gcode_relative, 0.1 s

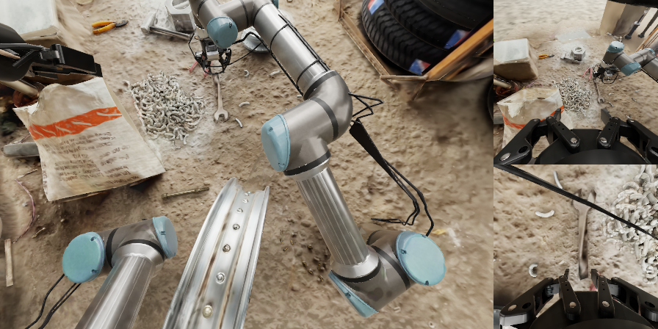R 707 138 55, 0 2 -100, -16 99 2, 50. L 372 336 426, 50 -1 -87, 1 -100 1, 88. Camera 91 -7 734, 27 3 -96, 0 -100 -3

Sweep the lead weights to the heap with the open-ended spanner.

T1 G91 G1 X-0.1 Y-0.1 Z-2.5 A0.0 B0.0 C0.0 S49.9
